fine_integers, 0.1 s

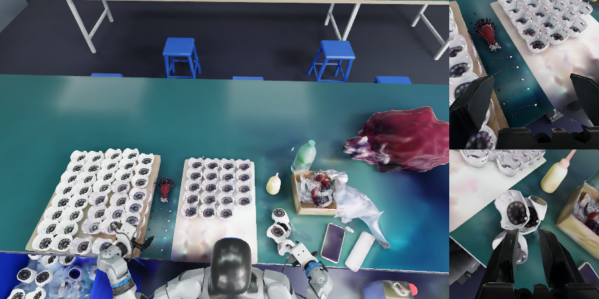R 147 -234 166, 79 32 -53, 54 -77 34, 22. L 164 347 210, 72 -39 -58, -46 -89 4, 82. Camera -121 16 1184, 57 3 -82, 4 -100 -1
14737,-23390,16586,25257,10562,15157,2209,16444,34725,20998,25203,-5829,12890,8169

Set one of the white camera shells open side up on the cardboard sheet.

14955,-21048,14248,23010,12475,15307,2204,16445,34725,20998,25203,-5830,12890,8169
